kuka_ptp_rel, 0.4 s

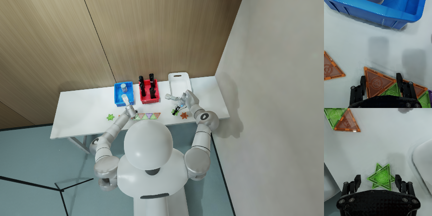R joints 82 23 -124 -38 65 24 47, 590 -205 56, 15 27 -95, 88 -48 1, 70. L joints -53 17 64 -57 -112 23 60, 601 181 35, 43 11 -90, 40 -91 8, 59. Camera -185 -44 1385, 52 -3 -85, -8 -100 -2

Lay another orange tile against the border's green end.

R: PTP_REL {A1 -0.97, A2 -0.59, A3 -0.06, A4 1.63, A5 -0.04, A6 -0.75, A7 0.37}
R: GRIP(71.0)
L: PTP_REL {A1 0.14, A2 -0.69, A3 0.30, A4 1.16, A5 0.44, A6 -0.24, A7 -0.77}
L: GRIP(55.1)
